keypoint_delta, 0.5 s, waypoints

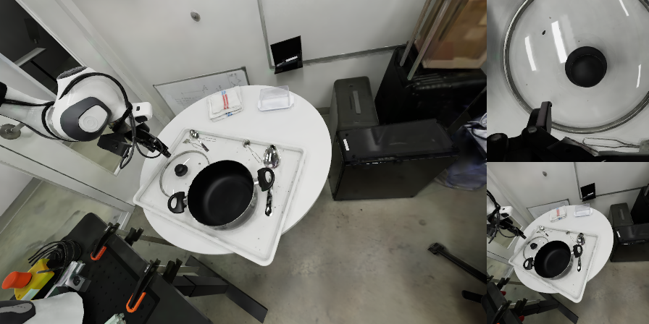R -452 468 413, 0 100 0, -88 0 47, 88. Camera 640, -22 81 55, 96 27 0

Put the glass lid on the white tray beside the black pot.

R501501500500499499500499499
